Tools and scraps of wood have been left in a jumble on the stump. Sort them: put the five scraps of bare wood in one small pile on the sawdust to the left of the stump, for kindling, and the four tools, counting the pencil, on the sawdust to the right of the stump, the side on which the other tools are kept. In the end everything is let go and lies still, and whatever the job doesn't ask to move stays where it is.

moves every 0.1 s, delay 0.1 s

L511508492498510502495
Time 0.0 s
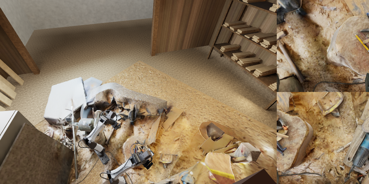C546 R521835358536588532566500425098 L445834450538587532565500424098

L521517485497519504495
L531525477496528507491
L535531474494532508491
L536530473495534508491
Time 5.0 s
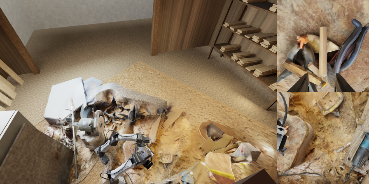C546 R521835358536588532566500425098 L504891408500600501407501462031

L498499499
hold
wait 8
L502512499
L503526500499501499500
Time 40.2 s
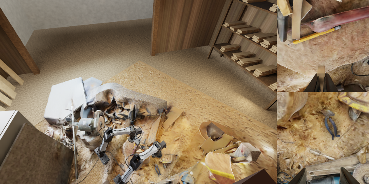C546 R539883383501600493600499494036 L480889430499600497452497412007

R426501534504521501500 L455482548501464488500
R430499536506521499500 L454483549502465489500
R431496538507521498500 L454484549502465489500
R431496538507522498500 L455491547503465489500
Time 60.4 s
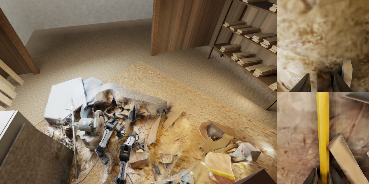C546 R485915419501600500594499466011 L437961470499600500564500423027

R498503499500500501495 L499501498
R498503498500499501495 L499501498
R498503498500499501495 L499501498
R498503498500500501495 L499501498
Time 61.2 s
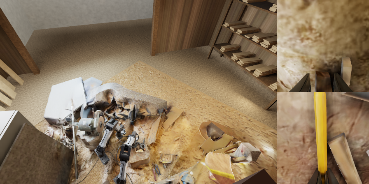C546 R484914417501600497594498466007 L436959469498600498564500423027

R511415497503497500500 L503416505502498499500
R522408488503495500500 L501412501501496500500
R542430469501489501500 L496414493497494501500
R560455456499486501500 L494416489495494502500
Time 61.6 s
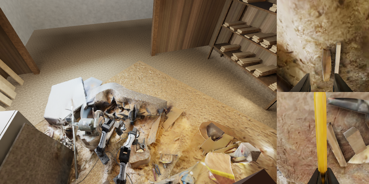C546 R491891419501600502595499468007 L438933472501600503566502425027

R568478449498481501500 L495414490496493502500
R568487451498478500500 L495412490496493502500
R565489455500475500500 L500412484496491502500
R564488458501473500500 L504413479496488502500
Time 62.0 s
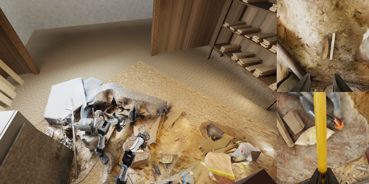C546 R515889403500600499598500479007 L439908474501600504571502430027

R566488460502473500500 L516422466496482502500
R569488464502473499500 L527430455496478502500
R569494464501473500500 L539448444496472502500
R567498463500472501500 L544461441496467502500
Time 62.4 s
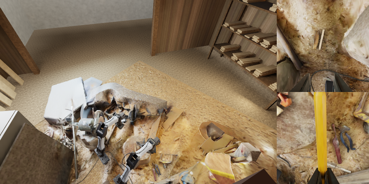C546 R540887390501600501600499497007 L449887465501600503582501442027

R563508463499472502500 L547475440497462501500
R560517463499472502500 L550482443499460501500
R545538470499473502500 L552488446500459500500
R534555476500474503500 L553492448500458501500
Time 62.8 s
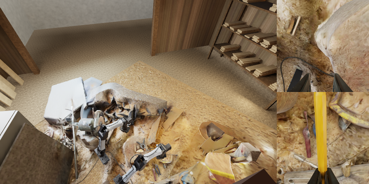C546 R562893377501600500598499517007 L468882446501600501595500469027

R518568488500477502500 L552497451500458501500
R511576498501481500500 L550498452500459502500
R505573504502484499500 L541505460500463502500
R508566507503487497500 L532511467500468502500
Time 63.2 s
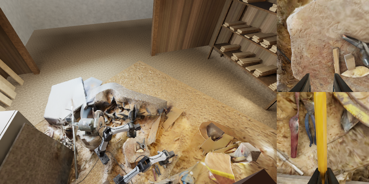C546 R565917371495600497594506534007 L488883430501600501600499502027

R510551508504490495500 L515519480500476503500
R509540508504492496500 L507522490501484502500
R507523507503494497500 L503514498501490500500
R506510506503496498500 L500508500501495500500
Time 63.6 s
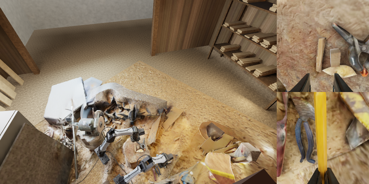C546 R566931372497600498592503540007 L492888425499600500598501519027

R502502504502497499500 L499503501501497500500
R500499503 L498502500
R498499502 L496502499
R497499502 L495501499
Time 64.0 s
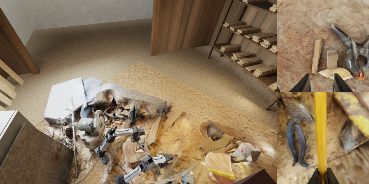C546 R568933373500600499591501542007 L493890425501600501597499523027

R497499502 L495501499
R496499501 L495501499
R496499501 L495501498
R496499501 L495501498
R496499501 L495501499
R496499501 L495501499
R496499501 L495501499
R497499501 L495501499
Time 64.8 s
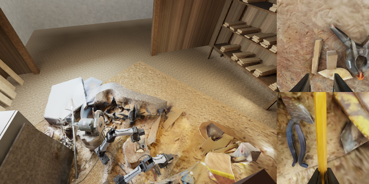C546 R567933373499600500591501542007 L493890425501600501597499523027

R498498501 L495501499
R499498501 L495501499
R499498501 L495501499
R499498501 L496500500
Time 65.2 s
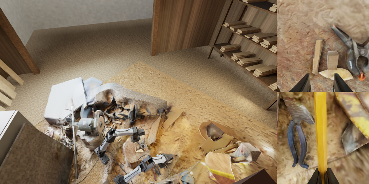C546 R567933373499600500590501543007 L492890425500600500597500523027

R499498501 L497499500
R499498501 L498498501
R499498501 L498498501
R498513500 L497514499501507501500
R499527499499500499500 L496530496501514501500
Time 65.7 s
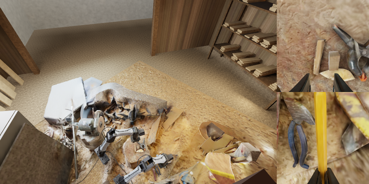C546 R567933373499600500590501543007 L492891425499600500597501523027

R499541499 L496544496501516500500
R498553498 L502548498501515498500
R499549499 L509542501501511496500
R502539500 L512537502502508496500
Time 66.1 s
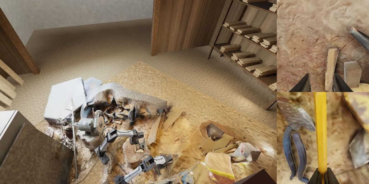C546 R565946372497600499590503543007 L488906423495600499599505512027

R505525502 L512526502502506496500
R506518502500500497500 L510517501502504496500
R505512501 L508512501502504496500
R504508501 L506511500501503498500
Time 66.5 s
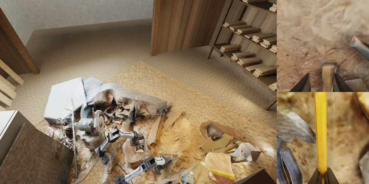C546 R565952372497600500590503543007 L490913424498600500599502510027

R504505501 L504509500501503499500
R505503501 L503506500501503499500
R505504501500500498514 L502503499501503499495
R504504501500500498513 L502501499501503499495
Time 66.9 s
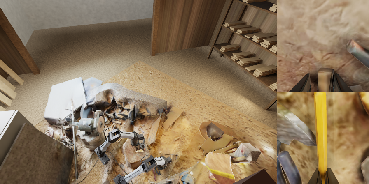C546 R565952372497600500590502543011 L490915424499600500600501510026

R504504501500500498509 L501501499501503500491
R504504501 L500501499500503500491
R503503501 L499501499500503501491
R503503501 L499501499500503501493
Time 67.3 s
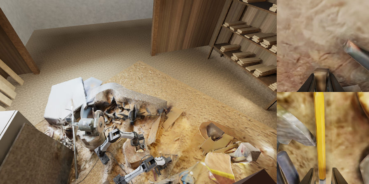C546 R566952373498600500590502543020 L491915424499600500600501509016

R503503500 L499501499500503501493
R503504500 L500501499500503500495
R503504500 L499501499500503501495
R503492500 L499490499500502501506
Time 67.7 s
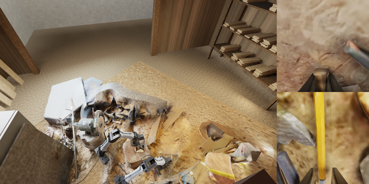C546 R566952373498600500590502543020 L491915424499600500600501509015

R503480501 L499478499
R503459500 L500455499
R503438501 L502435500
R506416502500502497500 L495418506501507498500
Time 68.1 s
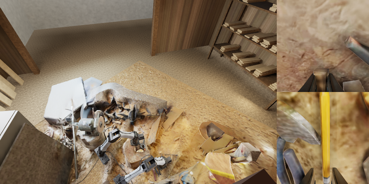C546 R565948372496600499590504543020 L491909424497600500600503509015

R506407502500504497500 L483411510501512498500
R503407501500506498540 L463430520501522500500
R499409500500507499540 L449453530500529502500
R486415500499509500522 L440476536500535503500
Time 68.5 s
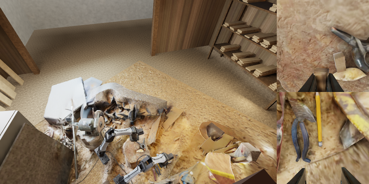C546 R567925373499600500591501541048 L488889428502600501600498499015

R475418501499511501500 L440489536500539503500
R463431503499513501500 L446492535500542501500
R458443504500514500500 L451490535501544499500
R459461503500513500500 L454489536502544497500
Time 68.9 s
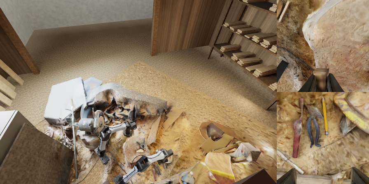C546 R559901375499600500595501532059 L467888443497600499594503466015

R463475501500512500500 L455490537502545497500
R479485501500510499500 L458496537502545496500
R491490500501507498500 L460502537503545496500
R501490501502505497500 L463517534503546496500
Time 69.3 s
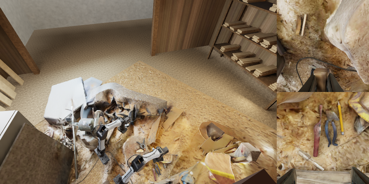C546 R549897375496600499597504526059 L452888453497600497579501439015

R503490501502504497500 L467528533503546495500
R504489501502503496500 L479545527504542495500
R504489501502503496500 L489559523505538495500
R504490501502502496500 L500572517505532495500
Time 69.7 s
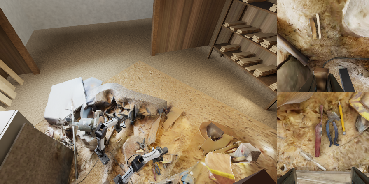C546 R549897375496600499597504524059 L438902461496600496550499414015

R504490501502502496500 L507575515505527495500
R504489501502502496500 L512566518507521494500
R504489501502502496500 L514558520508518493500
R504489501502502496500 L513545519508514493500
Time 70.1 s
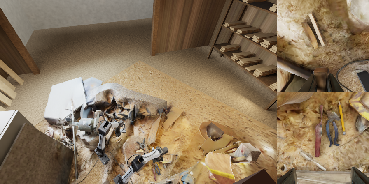C546 R549897375496600499597504523059 L437927460495600494530496405015

R504489501502502496500 L512536517507512494500
R504490501502502496500 L511520515506508494500
R504490501502502497500 L509508513505506495500
R503494500 L507501509504504496500
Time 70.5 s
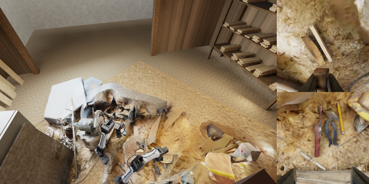C546 R549895375498600500597502523059 L438936463497600499523499403015

R502497500 L506499506503503497500
R502497500 L504499504502502498500
R502497501 L503499503501502498500
R502497500 L503499503501502498500
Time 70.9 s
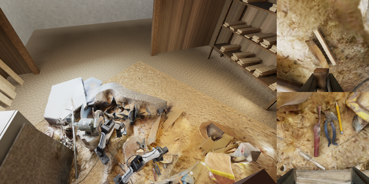C546 R549895375498600500597502522059 L439936464498600500522501402015

R502497501 L503499503501502498500
R502497500 L503499503501502498500
R502497501 L503499502501502498500
R502497500 L503499502
R502497501 L503499502
R502497500 L503499502
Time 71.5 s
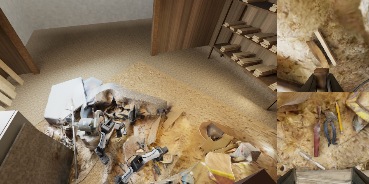C546 R549895375498600500597502522059 L439936464499600501522501402015

R501497501 L503498502
R502497500 L503498501
R502497500 L503498501
R502497500 L503513502500502498500
R501497501 L504527503499503498500
R501497501 L504541503499503498500
R502497500 L505546503500502498500
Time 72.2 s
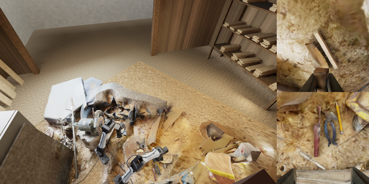C546 R549895375498600500597502522059 L438944463497600498520499402015

R502497500 L508537508502502496500
R502497500 L511528512504501495500
R501497501 L512517514505501495500
R501497501 L512512514504501495500
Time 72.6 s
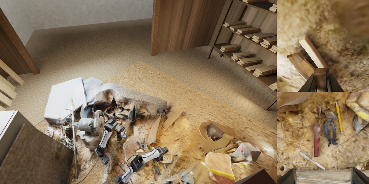C546 R549895375498600500597502522059 L437955462497600497520498402015

R501497501 L510506511503501496500
R501497501 L509503509502501496500
R502497501 L507500507501501497514
R501498501 L507500506501501497513
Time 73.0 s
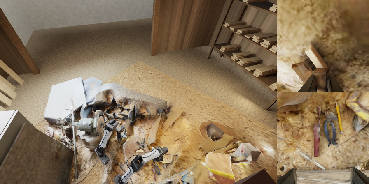C546 R549895375498600500598502522059 L438957463498600499520500402019

R501498500 L506500505501501497508
R501498500 L506500504500501497500
R501499500 L505500504
L505500503
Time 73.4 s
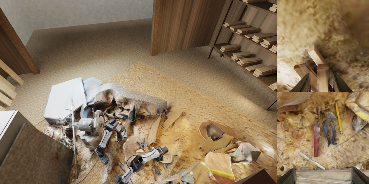C546 R549895375498600500598502522059 L439956464498600500520500402027

L505487503
L506474503
L506451503
L507431504501500497500
L506416503501497497500
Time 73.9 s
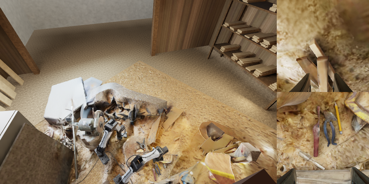C546 R550895376499600500598501522059 L439947465499600501520501402027

L503414498499494498500
L499415492496491500511
L499415492495490500511
L501413490496487500506
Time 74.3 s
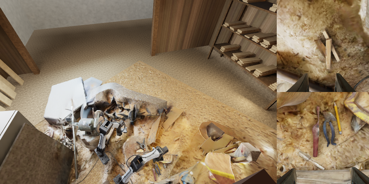C546 R550895376499600501598501522059 L440921467501600504525504403037

L502412487496486500500
L511416478495480500500
L519420470495474500500
L531437459495469500500
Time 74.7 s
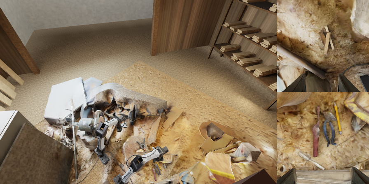C546 R550895376499600501598501522059 L444896466501600505541504409037

L535450454495465500500
L537466452496461501500
L540475455497458500500
L542482457499457500500
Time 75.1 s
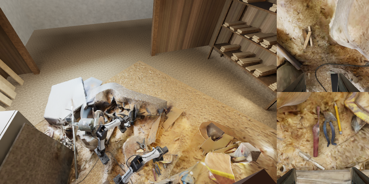C546 R550895376499600501598501522059 L456886454500600502562502421037

L544488460499456499500
L546494461499456500500
L547497462499456500500
L548496461499456500500
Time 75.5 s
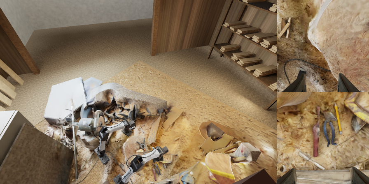C546 R550895376499600501598501522059 L471883440500600501585501448037

L547495461500456500500
L546494461500456500500
L545495461500457500500
L539504465499460501500
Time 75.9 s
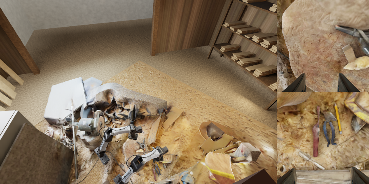C546 R550895376499600501598501522059 L490883426500600502599500487037

L534512468499463501500
L519520479499472502500
L510523488499480502500
L505514495500487500500
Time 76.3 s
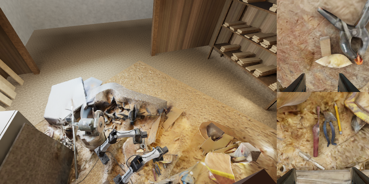C546 R550895376499600501598501522059 L499889418498600501599502514037

L503508497500493499500
L502504499500496499500
L501502499
hold
